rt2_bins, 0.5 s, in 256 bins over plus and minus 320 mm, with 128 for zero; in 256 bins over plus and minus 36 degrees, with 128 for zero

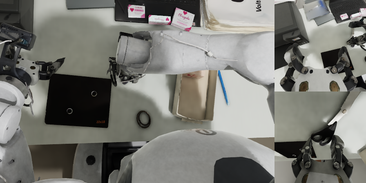R 337 80 18, 0 0 -100, -15 -99 0, 65. L 353 341 208, 78 -23 -58, -30 -95 -1, 120. Camera 143 189 861, 15 -18 -97, -2 -98 18

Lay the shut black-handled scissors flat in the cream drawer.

0 119 108 160 127 128 145 145 128 128 128 128 128 128 0
